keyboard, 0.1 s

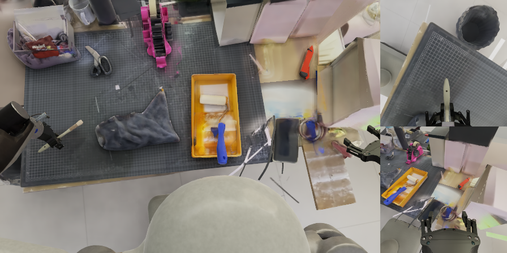R 455 795 185, -37 56 74, 89 -1 45, 69. L -444 987 225, 4 100 4, -62 0 78, 13. Camera 1066, 0 97 26, 100 0 0

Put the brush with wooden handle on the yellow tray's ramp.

L> r6 x13
